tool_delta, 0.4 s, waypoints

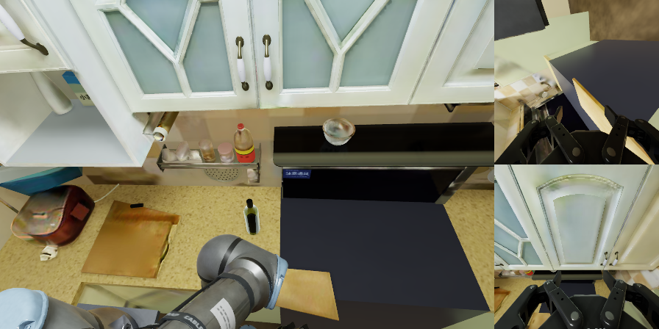R 560 98 321, 7 55 83, 100 0 -8, 87. L 82 1226 183, 80 39 45, -52 83 21, 88. Camera 1292, -8 76 65, 99 11 0

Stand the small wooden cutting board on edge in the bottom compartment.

R500500500500500500501 L464564491496456438500
